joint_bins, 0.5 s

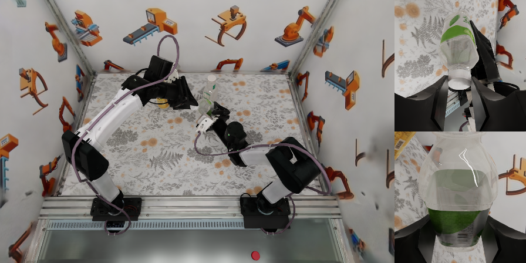R joints 37 89 27 65 5 -49, 367 -85 191, 85 53 6, 31 -58 76, 54. L joints -34 98 100 -46 19 -45, 331 -6 273, 37 -65 -66, -7 -73 68, 31. Camera -168 -19 944, 49 -1 -87, -1 -100 1

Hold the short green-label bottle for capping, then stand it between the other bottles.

128 130 127 132 129 128 135 120 133 139 125 122 192 54
